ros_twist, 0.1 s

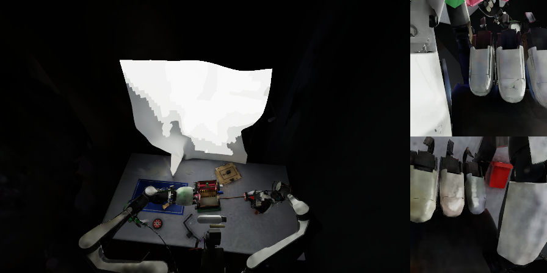R 399 -278 73, 74 52 -42, 50 0 87, 17, tips 44 94 68, 46 50 74, 26 76 6, 41 75 -7, 54 72 -21. L 347 95 192, -26 -19 -95, -2 -98 20, 11, tips 46 -89 65, 44 -51 67, 25 -71 7, 30 -78 -18, 50 -69 -22. Camera -42 23 1209, 64 -3 -77, -3 -100 1

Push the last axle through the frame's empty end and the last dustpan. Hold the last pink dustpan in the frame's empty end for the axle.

right_twist: {linear: {x: 0.002, y: -0.003, z: -0.005}, angular: {x: 0.00, y: 0.00, z: 0.00}}
right_gripper: {position: 0.000}
right_thumb: {thumb_x: 0.000, thumb_y: 0.000, thumb_z: 0.000}
right_index: {index_x: 0.000, index_y: 0.000, index_z: 0.000}
right_middle: {middle_x: 0.000, middle_y: 0.000, middle_z: 0.000}
right_ring: {ring_x: 0.000, ring_y: 0.000, ring_z: 0.000}
right_little: {little_x: 0.000, little_y: 0.000, little_z: 0.000}
left_twist: {linear: {x: 0.000, y: 0.000, z: 0.000}, angular: {x: 0.00, y: 0.00, z: 0.00}}
left_gripper: {position: 0.000}
left_thumb: {thumb_x: 0.000, thumb_y: 0.000, thumb_z: 0.000}
left_index: {index_x: 0.000, index_y: 0.000, index_z: 0.000}
left_middle: {middle_x: 0.000, middle_y: 0.000, middle_z: 0.000}
left_ring: {ring_x: 0.000, ring_y: 0.000, ring_z: 0.000}
left_little: {little_x: 0.000, little_y: 0.000, little_z: 0.000}
